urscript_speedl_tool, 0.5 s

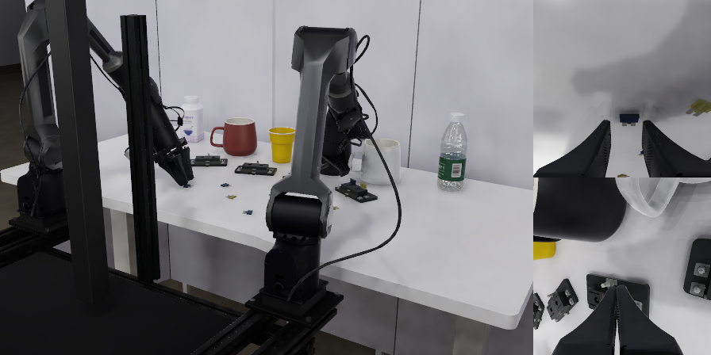R 128 447 1429, -14 77 63, 47 61 -64, 0. L -187 477 1419, 43 89 -12, 27 0 96, 27. Camera 500, 0 32 95, 100 0 0

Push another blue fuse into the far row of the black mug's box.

speedl(in_tool([0.000, 0.000, 0.000, 0.00, 0.00, 0.00]), a=5) # right
rq_move(255) # right
speedl(in_tool([0.006, 0.001, 0.012, 0.02, 0.03, -0.01]), a=5) # left
rq_move(184) # left
